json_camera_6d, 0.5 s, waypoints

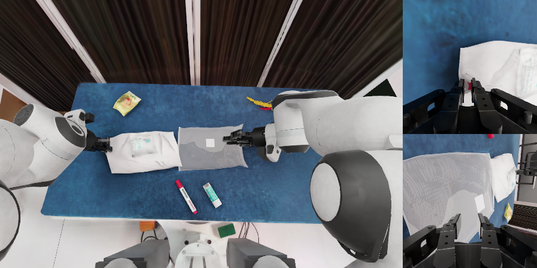R 110 26 853, -83 11 55, -55 -36 -75, 26. L -371 59 849, 25 33 91, 96 -20 -19, 9. Camera 860, 1 -36 -93
{"right": {"position": [0.110, 0.026, 0.853], "rotation": [-0.117, 0.927, -0.355, -0.549, -0.358, -0.755], "gripper": 0.026}, "left": {"position": [-0.371, 0.059, 0.849], "rotation": [-0.116, -0.925, 0.362, 0.961, -0.197, -0.194], "gripper": 0.009}}

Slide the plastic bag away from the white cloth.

{"right": {"position": [0.170, 0.026, 0.858], "rotation": [-0.118, 0.924, -0.363, -0.559, -0.363, -0.745], "gripper": 0.026}, "left": {"position": [-0.371, 0.059, 0.849], "rotation": [-0.117, -0.925, 0.362, 0.961, -0.198, -0.193], "gripper": 0.000}}
